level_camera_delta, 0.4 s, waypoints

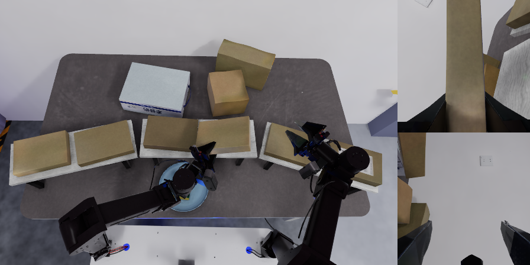R 324 702 349, -69 0 73, 0 -100 0, 74. L 88 807 322, 60 4 80, 33 90 -30, 31. Camera 1041, 4 91 42, 100 -4 0

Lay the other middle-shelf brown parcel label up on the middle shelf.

R425522474500472500499 L438455496423522419489
